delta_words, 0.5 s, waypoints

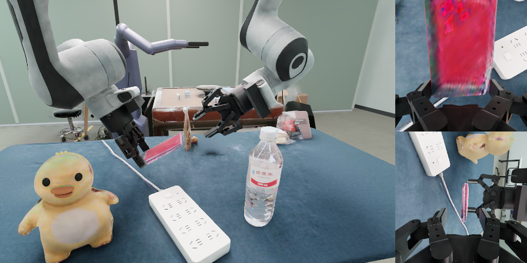R 18 179 560, -83 54 -14, -53 -84 -8, 50. L -151 269 542, 47 88 4, 9 -1 -100, 83. Camera 358, 0 33 94, 100 0 0

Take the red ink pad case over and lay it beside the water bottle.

R right 0 open 1 L right 26 up 4 near 6 tipaway 1 ccw 4 tipright 5 close 13
